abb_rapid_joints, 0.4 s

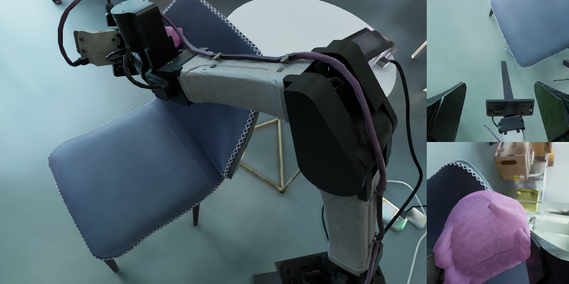R joints 39 123 91 11 19 -70, 530 25 773, 90 29 -33, 38 -12 92, 66. L joints 12 87 109 -86 6 10, 280 332 899, 45 -1 -89, 0 -100 1, 87. Camera 31 -6 1162, 47 -16 -87, -19 -98 8
T_ROB_R: MoveAbsJ [38.7,123.2,91.3,11.3,19.4,-69.7], vmax, fine, tool0;
T_ROB_R: g_MoveTo 66.2;
T_ROB_L: MoveAbsJ [11.7,86.5,109.2,-86.2,5.7,10.3], vmax, fine, tool0;
T_ROB_L: g_MoveTo 87.0;

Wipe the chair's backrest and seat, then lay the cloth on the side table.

T_ROB_R: MoveAbsJ [36.7,124.5,92.1,12.2,16.7,-70.3], vmax, fine, tool0;
T_ROB_R: g_MoveTo 59.9;
